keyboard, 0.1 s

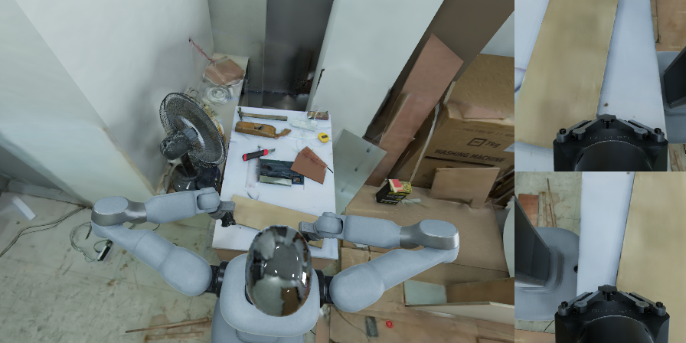R 196 1301 338, -34 94 4, 9 -1 100, 0. L -80 1301 419, 34 94 -3, -9 0 -100, 0. Camera 1343, 2 88 48, 100 -2 0

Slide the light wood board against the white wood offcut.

R> d1 f8 w5 L> d2 f7 w5
